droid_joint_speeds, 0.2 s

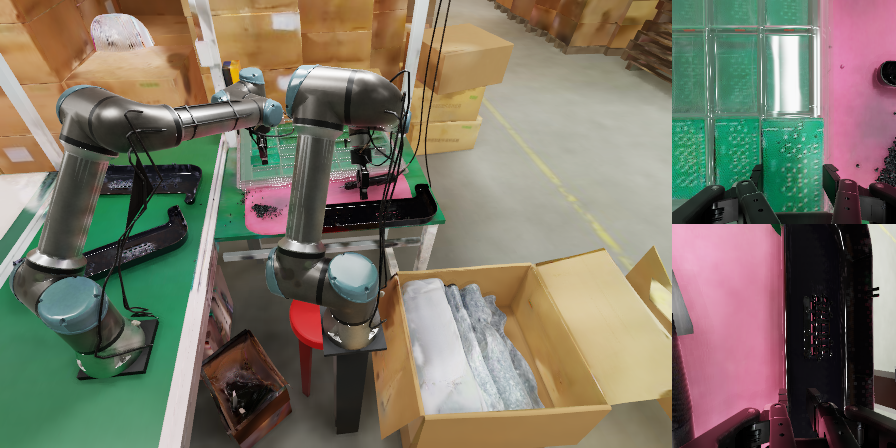R joints 69 -55 89 -87 -103 -107, 487 -421 824, -62 0 -78, -78 -1 62, 22. L joints 51 -49 65 -107 -90 -133, 669 -72 893, 0 0 -100, -100 -7 0, 59. Camera -503 -207 1670, 71 -8 -70, -11 -99 0

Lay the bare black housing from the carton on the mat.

[-0.24, -0.30, -0.12, 0.19, 0.17, -0.04, 0.75, 0.00, 0.00, 0.00, 0.00, 0.00, 0.00, 0.78]
